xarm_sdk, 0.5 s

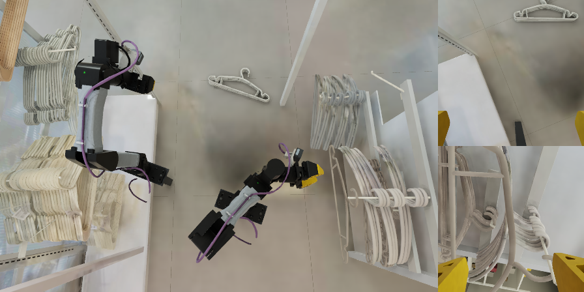R 188 -445 622, 33 -94 -7, 26 2 97, 60. L 281 271 732, 47 -2 -88, -1 -100 2, 93. Camera -46 -226 1543, 23 15 -96, 35 -93 -6
right.set_servo_cartesian([187.9, -445.4, 622.0, 93.9, 14.6, 20.1])
right.set_gripper_position(551)
left.set_servo_cartesian([281.5, 270.6, 732.4, 179.0, -28.1, -0.3])
left.set_gripper_position(850)

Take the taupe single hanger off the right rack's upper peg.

right.set_servo_cartesian([189.3, -457.3, 627.5, 91.5, 13.4, 21.6])
right.set_gripper_position(542)
